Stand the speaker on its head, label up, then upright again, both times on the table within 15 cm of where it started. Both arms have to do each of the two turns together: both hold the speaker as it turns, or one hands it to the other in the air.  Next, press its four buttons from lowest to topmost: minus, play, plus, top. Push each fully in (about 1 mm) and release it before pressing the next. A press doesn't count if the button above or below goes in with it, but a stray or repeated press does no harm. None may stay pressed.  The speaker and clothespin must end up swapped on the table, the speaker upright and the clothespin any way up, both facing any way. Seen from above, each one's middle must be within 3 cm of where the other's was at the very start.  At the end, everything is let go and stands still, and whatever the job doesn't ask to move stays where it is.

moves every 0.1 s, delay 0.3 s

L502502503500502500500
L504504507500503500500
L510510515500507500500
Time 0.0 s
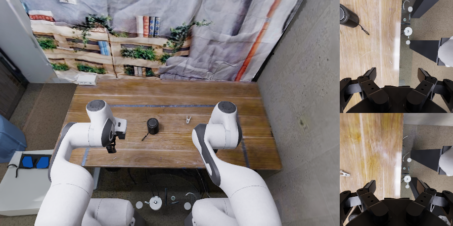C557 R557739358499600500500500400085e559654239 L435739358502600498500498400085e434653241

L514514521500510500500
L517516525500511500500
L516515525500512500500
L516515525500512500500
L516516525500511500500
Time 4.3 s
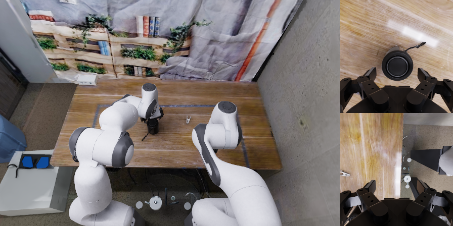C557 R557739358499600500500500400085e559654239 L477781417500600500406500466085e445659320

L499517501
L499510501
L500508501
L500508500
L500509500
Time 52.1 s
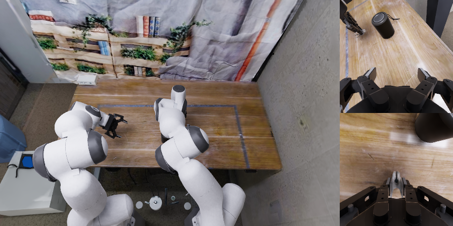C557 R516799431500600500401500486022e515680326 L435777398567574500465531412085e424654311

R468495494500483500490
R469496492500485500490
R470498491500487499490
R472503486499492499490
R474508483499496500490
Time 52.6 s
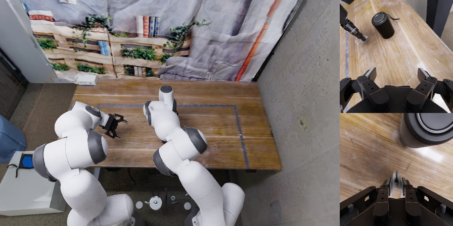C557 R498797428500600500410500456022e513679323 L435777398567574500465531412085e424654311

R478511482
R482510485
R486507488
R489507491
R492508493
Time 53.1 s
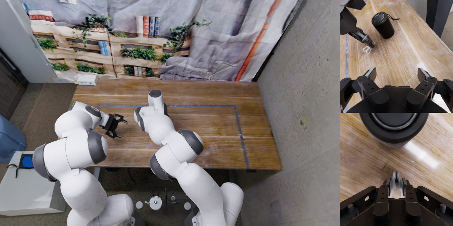C557 R484800421500600499416500446022e510680320 L435777398567574500465531412085e424654311

R493508494
R495506496
R497505498
R500506499
R500508500
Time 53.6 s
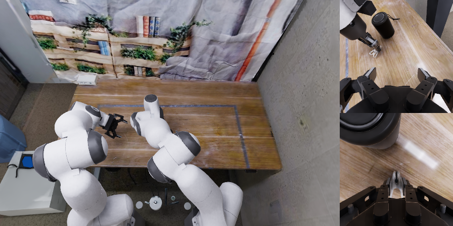C557 R478803416500600499416500446022e507681319 L435777398567574500465531412085e424654311

R499507500
R499505501
R499504501
R500503501
hold
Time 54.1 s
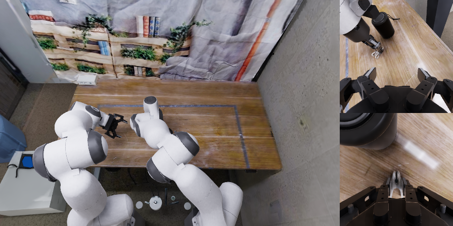C557 R478806416500600500416500446022e506682319 L435777398567574500465531412085e424654311

hold
hold
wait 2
R500500500500500500540
R500500500500500500540
R500498500500500500540
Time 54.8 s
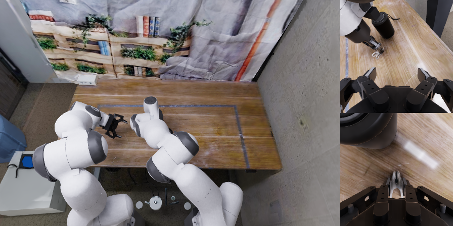C557 R478807416500600500416500446022e506682319 L435777398567574500465531412085e424654311

R500497500500500500540
R502487499500500500540
R503477497500500500535
R508461493500500499526
R512455489500501499516
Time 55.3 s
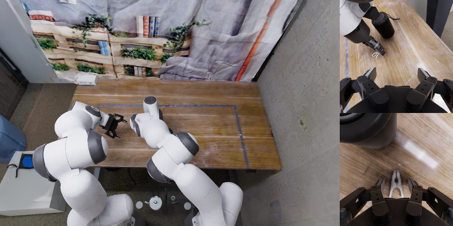C557 R478806416500600500416500446055e507681319 L435777398567574500465531412085e424654311

R517454486500501499507
R519456485
R523469482
R525480479
R527494479
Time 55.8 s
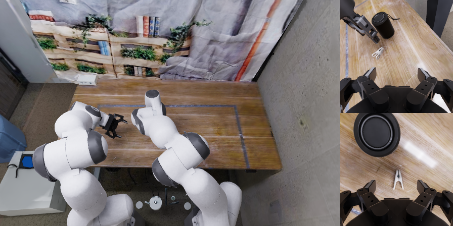C557 R482786413500600500416500446085e514669312 L435777398567574500465531412085e424654311

R523499483
R517500487
R513500489
R511499490
R510500491
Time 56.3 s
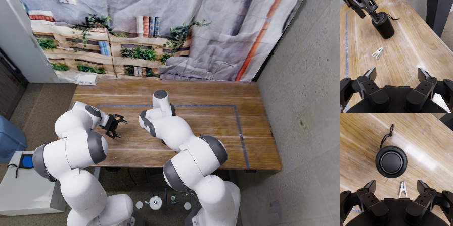C557 R494779404500600500415500447085e524659305 L435777398567574500465531412085e424654311

R507500494
R506499495
R506499495
R507499494
R506500494
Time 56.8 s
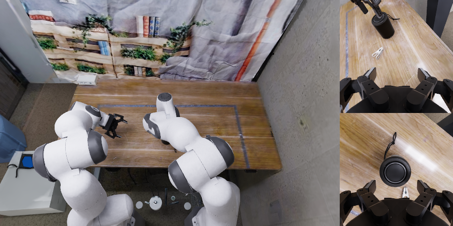C557 R498779401500600500416500447085e528656303 L435777398567574500465531412085e424654311

R505500495
R504500495
R503499497
R502499498
hold
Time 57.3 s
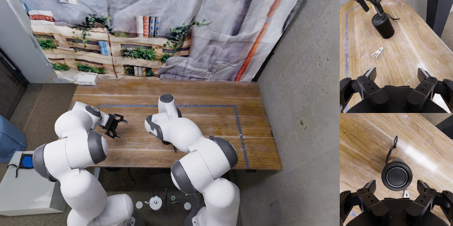C557 R501779399500600500416500447085e530655302 L435777398567574500465531412085e424654311

hold
hold
hold
hold
hold
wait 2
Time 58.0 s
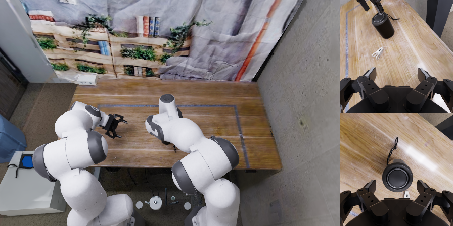C557 R501779398501600500415501447085e531655302 L435777398567574500465531412085e424654311

hold
R499503499
R499506499
R498513500
R498518501
R499521501
R499519501
R499511501
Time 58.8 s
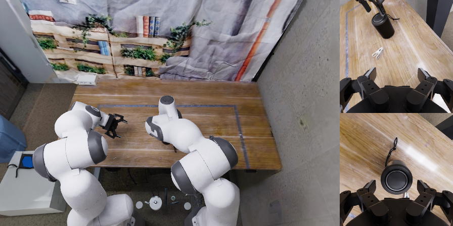C557 R501782398501600500415501447085e530655302 L435777398567574500465531412085e424654311

R499510502
R499510501
R500511502
R499509502
R498507501
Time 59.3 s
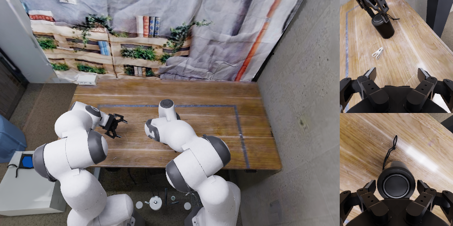C557 R501789398501600500415501447085e526658305 L435777398567574500465531412085e424654311

R499508501
R500508501
R500507501
R499506501
R499505501
